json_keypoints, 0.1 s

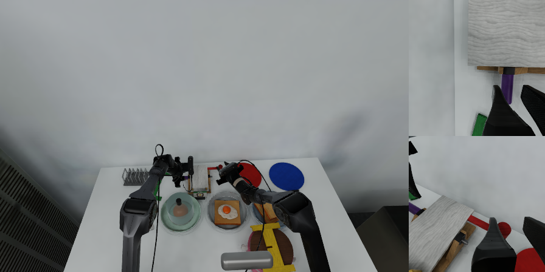R 543 -39 91, 87 43 -23, 47 -87 17, 39. L 524 156 59, 31 -26 -92, -95 0 -32, 32. Camera -101 59 959, 70 -2 -71, -5 -100 -2
{"right": {"points": [438.5, -90.3, 118.2, 529.4, -13.1, 85.8, 557.2, -64.5, 95.7]}, "left": {"points": [486.8, 187.3, 168.5, 499.0, 156.0, 50.4, 548.3, 156.2, 66.9]}}

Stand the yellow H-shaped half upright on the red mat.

{"right": {"points": [412.6, -112.7, 151.5, 499.0, -30.0, 110.4, 535.3, -99.7, 123.8]}, "left": {"points": [464.5, 173.7, 199.5, 472.7, 140.8, 81.5, 522.4, 141.0, 96.3]}}
